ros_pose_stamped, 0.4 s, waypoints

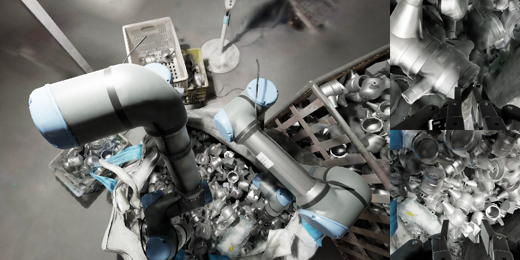R 529 11 648, -7 25 -97, -97 -26 0, 39. L 523 398 345, 58 -13 -80, 61 71 34, 15. Camera 368 6 1542, -28 -5 -96, -16 99 0
right_pose: {position: {x: 0.5294, y: 0.0110, z: 0.6478}, orientation: {x: -0.787, y: 0.603, z: 0.104, w: 0.077}}
right_gripper: {position: 0.0394}
left_pose: {position: {x: 0.5235, y: 0.3981, z: 0.3454}, orientation: {x: 0.374, y: 0.872, z: 0.060, w: 0.310}}
left_gripper: {position: 0.0152}

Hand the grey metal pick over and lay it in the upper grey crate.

right_gripper: {position: 0.0397}
left_pose: {position: {x: 0.4862, y: 0.3367, z: 0.4222}, orientation: {x: 0.413, y: 0.850, z: 0.064, w: 0.319}}
left_gripper: {position: 0.0000}
